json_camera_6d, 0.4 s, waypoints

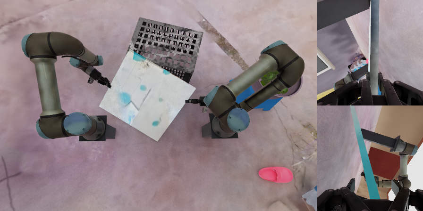R 200 -33 1300, -100 0 4, -4 5 -100, 81. L -388 -157 1365, 79 61 6, 14 -26 95, 19. Camera 1465, 0 -25 -97
{"right": {"position": [0.200, -0.033, 1.300], "rotation": [0.006, 0.999, 0.049, -0.037, 0.049, -0.998], "gripper": 0.081}, "left": {"position": [-0.388, -0.157, 1.365], "rotation": [-0.599, 0.745, 0.294, 0.138, -0.265, 0.954], "gripper": 0.019}}

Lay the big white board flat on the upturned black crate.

{"right": {"position": [0.217, -0.053, 1.294], "rotation": [-0.041, 0.987, 0.153, -0.091, 0.149, -0.985], "gripper": 0.066}, "left": {"position": [-0.388, -0.157, 1.365], "rotation": [-0.599, 0.745, 0.292, 0.138, -0.263, 0.955], "gripper": 0.000}}
